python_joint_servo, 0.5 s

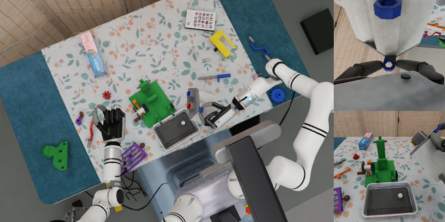R joints 47 -56 21 -80 13 -78 139, 307 -99 271, 73 54 -43, -67 69 -27, 19, tips -11 75 129, -9 119 135, -17 87 82, -34 86 77, -53 91 74. L joints -56 -38 -3 -129 46 49 -175, 468 246 373, 85 18 49, 51 -45 -73, 21, tips -5 72 133, -4 118 140, 7 85 85, 25 87 81, 44 93 78. Camera 255 77 1385, 10 -5 -99, -44 -90 0
right.servo_j([0.815, -0.983, 0.371, -1.402, 0.221, -1.367, 2.430])
right.gripper.move(0.019)
right.move_thumb(-0.011, 0.075, 0.129)
right.move_index(-0.009, 0.119, 0.135)
right.move_middle(-0.017, 0.087, 0.082)
right.move_ring(-0.034, 0.086, 0.077)
right.move_little(-0.053, 0.091, 0.074)
left.servo_j([-0.984, -0.662, -0.054, -2.251, 0.811, 0.852, -3.050])
left.gripper.move(0.021)
left.move_thumb(-0.005, 0.072, 0.133)
left.move_index(-0.004, 0.118, 0.140)
left.move_middle(0.007, 0.085, 0.085)
left.move_ring(0.025, 0.087, 0.081)
left.move_little(0.044, 0.093, 0.078)

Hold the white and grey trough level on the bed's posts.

right.servo_j([0.676, -1.486, 0.605, -1.602, 0.599, -0.970, 2.104])
right.gripper.move(0.000)
left.servo_j([-0.757, -0.925, 0.138, -2.107, 1.222, 1.089, -2.395])
left.gripper.move(0.020)
left.move_thumb(-0.005, 0.073, 0.133)
